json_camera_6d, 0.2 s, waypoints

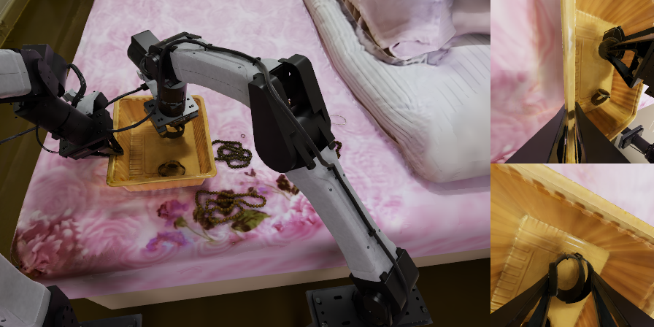R -181 -94 702, -24 36 90, 80 -46 39, 54. L -274 -26 603, 29 37 88, 92 -36 -15, 11. Camera 561, 7 -60 -79
{"right": {"position": [-0.181, -0.094, 0.702], "rotation": [-0.551, -0.816, 0.175, 0.799, -0.455, 0.392], "gripper": 0.054}, "left": {"position": [-0.274, -0.026, 0.603], "rotation": [-0.261, -0.854, 0.450, 0.919, -0.362, -0.154], "gripper": 0.011}}

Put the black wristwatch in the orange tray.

{"right": {"position": [-0.192, -0.086, 0.709], "rotation": [-0.560, -0.811, 0.170, 0.788, -0.459, 0.410], "gripper": 0.050}, "left": {"position": [-0.274, -0.026, 0.603], "rotation": [-0.261, -0.854, 0.450, 0.919, -0.362, -0.154], "gripper": 0.007}}
